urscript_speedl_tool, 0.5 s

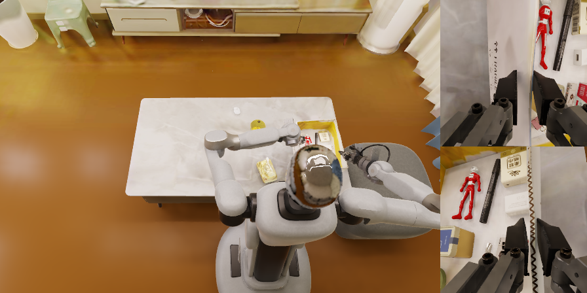R 662 1401 681, -23 70 67, 96 28 3, 12. L 437 1397 728, 40 88 26, 91 -42 2, 17. Camera 1584, 0 89 45, 100 0 0

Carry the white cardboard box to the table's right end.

speedl(in_tool([-0.048, 0.073, 0.047, -0.03, 0.01, 0.01]), a=5) # right
rq_move(255) # right
speedl(in_tool([-0.020, 0.012, 0.097, -0.01, -0.01, 0.02]), a=5) # left
rq_move(255) # left
